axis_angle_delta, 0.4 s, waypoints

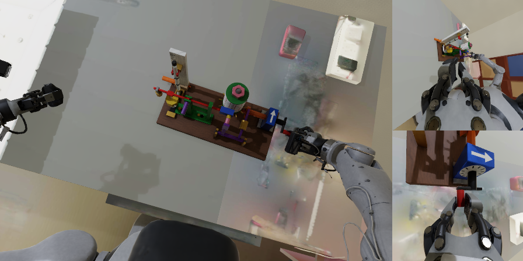R 522 -278 73, 32 68 -66, 92 -7 38, 17. L 386 431 352, 66 -67 -33, -15 -56 81, 0. Camera 242 4 1031, 21 6 -98, 26 -97 0

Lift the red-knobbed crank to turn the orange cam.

right position: 1.0 -0.1 2.5; rotation: 0.95 -0.28 0.14 0.5; gripper: 0.0
left rotation: 0.65 0.52 0.56 0.1; gripper: 0.0
